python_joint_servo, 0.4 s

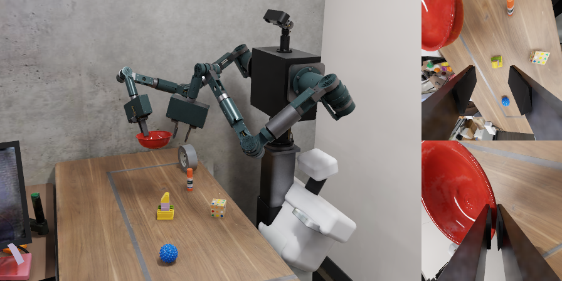R joints -32 95 92 -51 26 114 -7, 590 -131 283, -15 46 -88, 32 -82 -48, 5. L joints -140 -97 143 -100 -34 116 48, 492 89 330, 23 -17 -96, -85 45 -28, 41. Camera 944 1675 914, -32 -88 -34, -94 34 0
right.servo_j([-0.558, 1.662, 1.598, -0.897, 0.460, 1.994, -0.121])
right.gripper.move(0.005)
left.servo_j([-2.443, -1.692, 2.491, -1.744, -0.597, 2.020, 0.838])
left.gripper.move(0.041)

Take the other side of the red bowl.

right.servo_j([-0.569, 1.653, 1.592, -0.910, 0.469, 1.994, -0.121])
right.gripper.move(0.000)
left.servo_j([-2.585, -1.789, 2.539, -1.499, -0.694, 1.838, 1.271])
left.gripper.move(0.040)
